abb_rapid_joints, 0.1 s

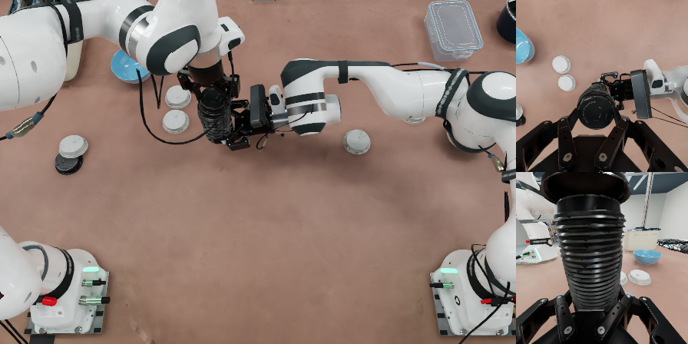R joints -6 95 79 -99 56 186 -151, 409 151 80, -1 97 -26, 100 1 -1, 84. L joints -42 6 -2 -118 -1 124 -32, 410 136 232, 0 -2 -100, -20 -98 2, 74. Camera -97 15 1034, 36 1 -93, 0 -100 -1
T_ROB_R: MoveAbsJ [-5.6,94.9,78.9,-98.5,56.3,185.7,-151.0], vmax, fine, tool0;
T_ROB_R: g_MoveTo 84.3;
T_ROB_L: MoveAbsJ [-42.2,6.4,-2.2,-117.9,-0.7,123.8,-32.0], vmax, fine, tool0;
T_ROB_L: g_MoveTo 73.6;

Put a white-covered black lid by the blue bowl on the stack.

T_ROB_R: g_MoveTo 73.2;
T_ROB_L: MoveAbsJ [-42.6,5.8,-1.7,-118.3,0.0,123.2,-32.2], vmax, fine, tool0;
T_ROB_L: g_MoveTo 34.0;
